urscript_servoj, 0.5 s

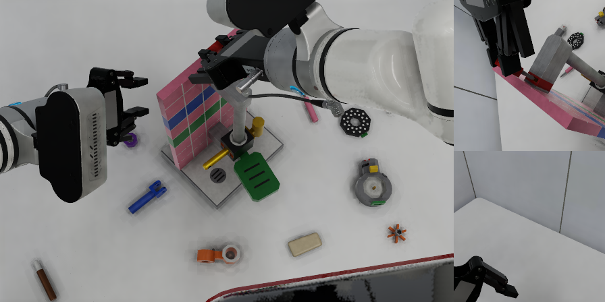R joints 75 76 -151 -111 38 56 -284, 417 15 307, 57 41 -72, 58 -82 -1, 19. L joints -39 -64 145 99 -72 -15 64, 410 118 236, 48 -57 -67, -75 14 -65, 30. Camera 100 55 831, 35 -6 -93, -16 -99 0
servoj([1.3090, 1.3237, -2.6366, -1.9373, 0.6606, 0.9817, -4.9481]) # right
rq_move(176) # right
servoj([-0.6757, -1.1096, 2.5317, 1.7304, -1.2626, -0.2607, 1.1095]) # left
rq_move(132) # left

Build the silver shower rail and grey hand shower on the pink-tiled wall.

servoj([1.3002, 1.3334, -2.6424, -1.9287, 0.6464, 0.9764, -4.9465]) # right
rq_move(255) # right
rq_move(128) # left
